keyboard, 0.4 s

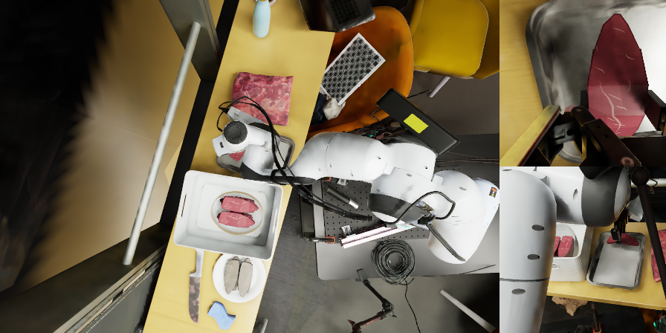R -46 1106 124, 0 100 1, 91 0 -42, 56. Camera 1175, 0 100 3, 100 0 0

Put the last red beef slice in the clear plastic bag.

> a3 r98 s29 e22 x22
